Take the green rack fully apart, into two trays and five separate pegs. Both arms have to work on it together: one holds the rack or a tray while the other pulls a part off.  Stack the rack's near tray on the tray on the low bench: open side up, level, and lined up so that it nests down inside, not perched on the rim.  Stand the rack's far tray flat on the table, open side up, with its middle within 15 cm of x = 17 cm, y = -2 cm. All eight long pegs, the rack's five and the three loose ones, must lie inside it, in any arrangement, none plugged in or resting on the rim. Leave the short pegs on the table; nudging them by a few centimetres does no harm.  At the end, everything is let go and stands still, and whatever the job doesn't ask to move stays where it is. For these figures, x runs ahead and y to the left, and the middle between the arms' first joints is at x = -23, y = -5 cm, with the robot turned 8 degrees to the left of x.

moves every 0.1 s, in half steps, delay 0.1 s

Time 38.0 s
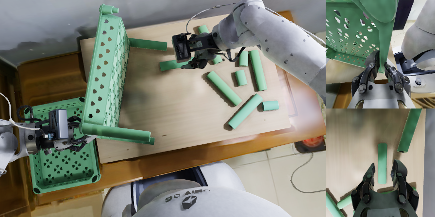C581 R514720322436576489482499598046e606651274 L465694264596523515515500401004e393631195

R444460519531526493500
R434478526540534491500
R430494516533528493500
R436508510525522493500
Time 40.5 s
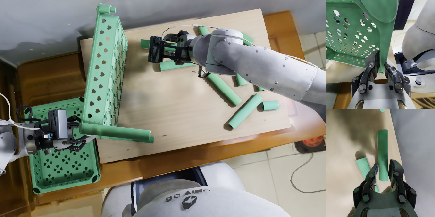C581 R506722331447579532509468594029e605654273 L465694264596523515516500401004e393631195

R548482527470474495490
R552480537459466492490
R540494546467474492490e428474539
R530514538476482495490
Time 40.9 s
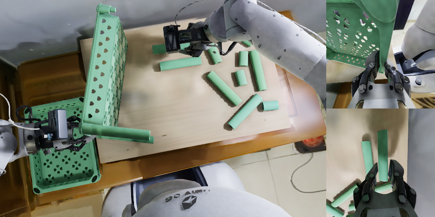C581 R516720334448586496484495599029e600647278 L465694264596523515516500401004e393631195

R518532518489492497490
R527536523500498492490e466472517
R514524510e483490507
R505508504
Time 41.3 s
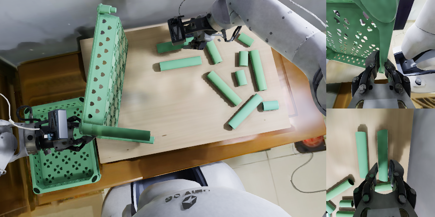C581 R518726336449585489480500598029e591642282 L465694264596523515516500401004e393631195

R503500503
hold
hold
R501500502501500498518
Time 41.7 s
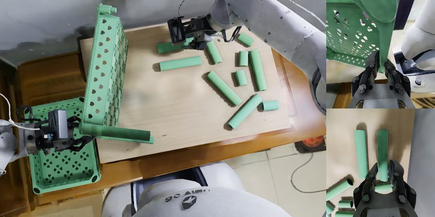C581 R518726336449586490480500598029e591641283 L465694264596523515516500401004e393631195

R501498502501500498518
R499498502500500500515
R498496501
R498474499e506470506
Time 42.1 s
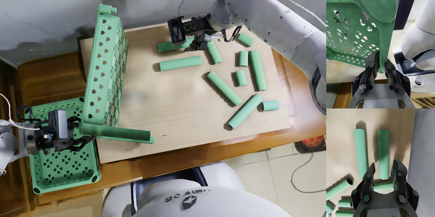C581 R518726336450586490480500598046e591640283 L465694264596523515516500401004e393631195

R498450499e516456509
R493442481498502499500
R483448453494506500500
R467470415489508501500
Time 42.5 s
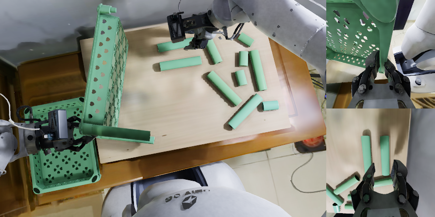C581 R517718333450586489483502599046e595634283 L465694264596523515516500401004e393631195

R460486392487510502500
R456494376484508504500
R457492378484510504500
R457492378484510504500e528524483
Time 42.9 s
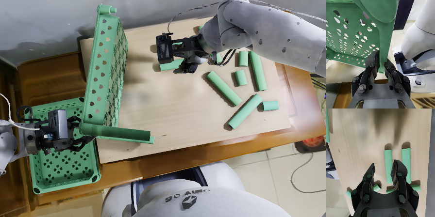C581 R508715310447584486494513599046e604633281 L465694264596523515516500401004e393631195

R458494377484510504500e522534484
R452492375482512505500
R454490377484512504500
R456492378484510504500
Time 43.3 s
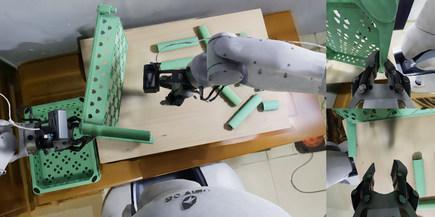C581 R501714289445581483502522597046e607638279 L465694264596523515516500401004e393631195

R456492376482510503500e495546488
R459498395486508504500e487550488
R460504413488506505500
R464518447493504502500
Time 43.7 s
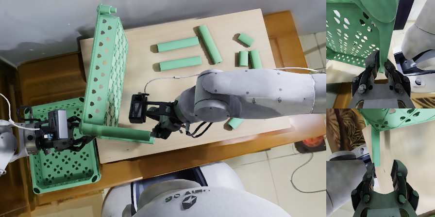C581 R492714265442578479510533594046e604645277 L465694264596523515516500401004e393631195

R464530466
R473534486
R478532489
R487518496
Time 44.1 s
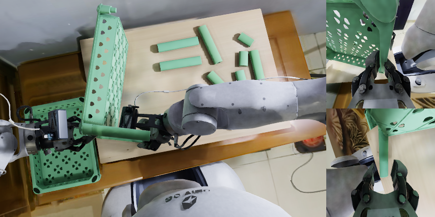C581 R485720261441578478510534594046e599649277 L465694264596523515516500401004e393631195

R497506497
Re502510494
Re502510494
hold
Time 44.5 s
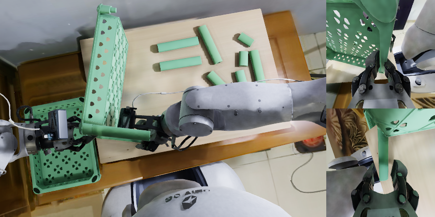C581 R485721260441578478510534594046e598651277 L465694264596523515516500401004e393631195

hold
hold
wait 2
R500500500500500500460
R500500500500500500460
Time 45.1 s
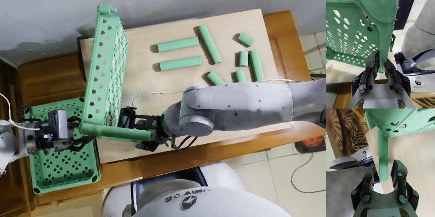C581 R485721260441578478510534593032e598651277 L465694264596523515515500401004e393631195

R500500500500500500468
R498500499500500500471
R515500498500500500471
R530500497500500500471
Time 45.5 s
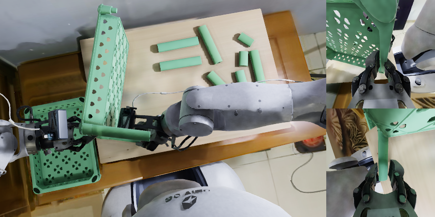C581 R486721260441578478510534594030e600651276 L465694264596523515515499401004e393631195

R541502496
R547506496 L493506502
R535498494509492498490 L498502501
R525494493520482498490
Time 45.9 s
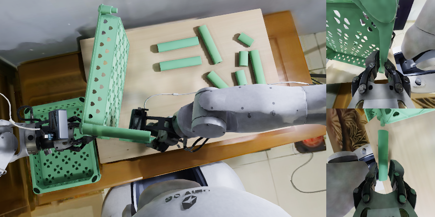C581 R493721260441578479510533594030e605650275 L465694264596523515515499401004e393631195

R505490489533468495490
R489488488544460494490e464488521
R483502487537466496490e462500514
R487520488526474497490
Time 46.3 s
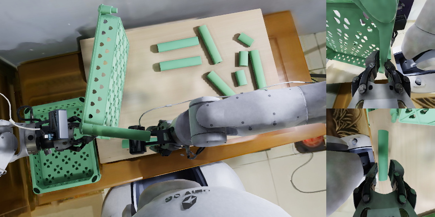C581 R493720258448585488486505599030e602647277 L465695264596523515515500401004e393631195

R498536493513486498490
R501538498
R502526499
R501510496
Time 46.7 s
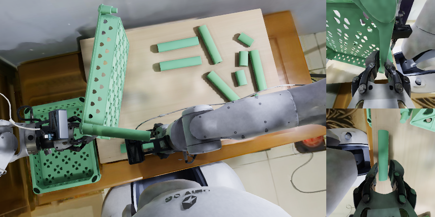C581 R492725258449586490480500598030e599649278 L465695264596523515515500401004e393631195

hold
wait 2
R502502499500500500517
R502502499500500500517
R502500501498500499514
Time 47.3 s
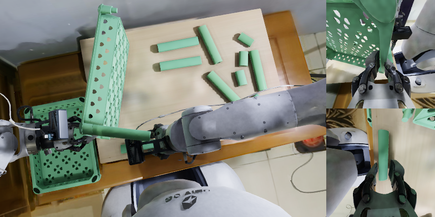C581 R492726257450586490480500598037e598649278 L465695264596523515515500401004e393631195

hold
R499472502
R499444502
R515438534498512508500
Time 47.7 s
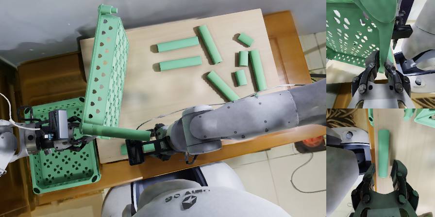C581 R493723257451586489480501598046e600648277 L465695264596523515515500401004e393631195

R538450562493524510500
R555442573488532513500
R554424569487536517500e599482451
R530394532492526512500e567482464
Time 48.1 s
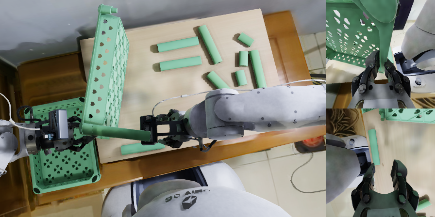C581 R503710269441580493501509600046e614642273 L465695264596523515515500401004e393631195

R506374487494514506500
R489360467498506508500
R488362469500504506500
R481366473501506504500e482482518
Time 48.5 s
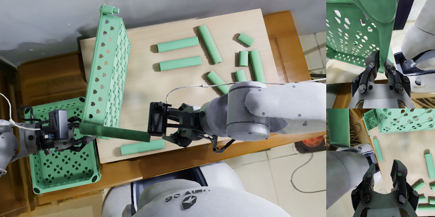C581 R504688265439579494509514599046e620638271 L465694264596523515515500401004e393631195

R472366475502506507500e464486529
R441398482502502507500
R416434495
R427482499
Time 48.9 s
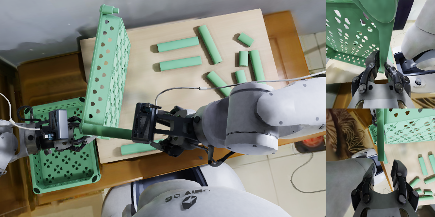C581 R493665261437577496512514598046e610635278 L465694264596523515515500401004e393631195

R448516501
R465532500e465526506
R472534496e472528502
R485518495
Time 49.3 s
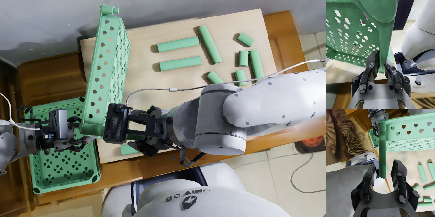C581 R485669261436577497511513598046e600636282 L465695264596523515515500401004e393631195

R497506497
hold
hold
R500500500500500500460
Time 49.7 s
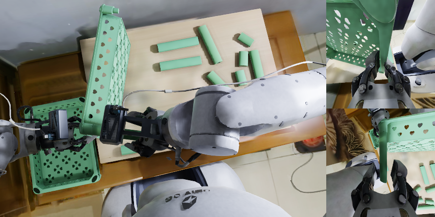C581 R484670261436577497511514598046e598637282 L465695264596523515515500401004e393631195

R500500500500500500460
R500500500500500500469
R500500500500500500479
R518500497500500500479
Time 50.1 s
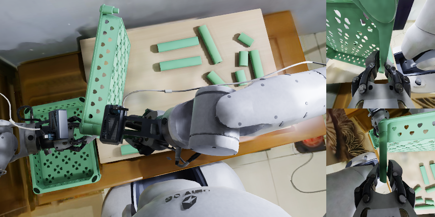C581 R484670261436577497511514598021e599637282 L465695264596523515515500401004e393631195

R535500496500500500479
R547500496
R545496495 Le497488510
R554496502 Le497488510
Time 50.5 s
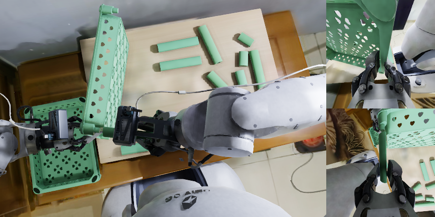C581 R490670260436577497512514598020e606637279 L465695264596523515516500401004e393631195

R564496511
R574508545 L506502502500498515498
R580516572502498501490e589506435 L513504506499494531498
R563532601504498499490e559514451 L524498505499494546498
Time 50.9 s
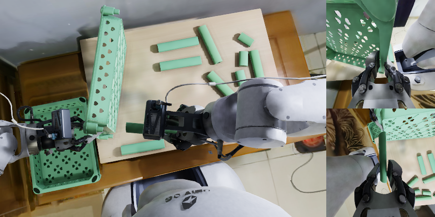C581 R504671265436577495509513599020e620637272 L465696265593532517518500402004e392628195

R540542615506498500490 L530498505500494556498
R533546619504498499490 L532498505500494561498
R533548619505498497490 L532502504498494560498
R533550619505498497490 L532508504498494562498
